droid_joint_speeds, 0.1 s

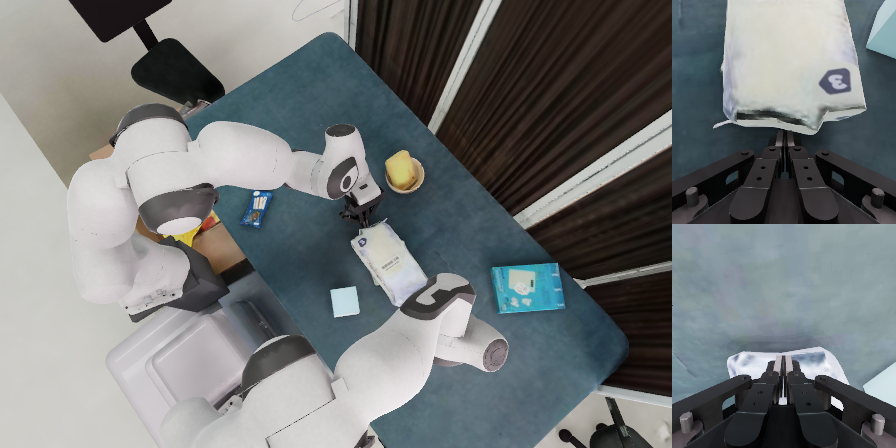R joints 4 28 -10 -119 49 133 4, 560 -226 64, 0 48 -88, -100 3 2, 1. L joints -17 30 4 -117 -51 139 75, 558 44 60, -5 -48 -88, -100 4 4, 1. Camera 311 -193 1189, 15 24 -96, 84 -54 0

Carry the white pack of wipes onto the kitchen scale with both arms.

[0.01, -0.01, 0.00, -0.01, -0.01, 0.03, 0.01, 1.00, 0.00, 0.00, -0.01, 0.00, -0.01, 0.01, 0.00, 1.00]
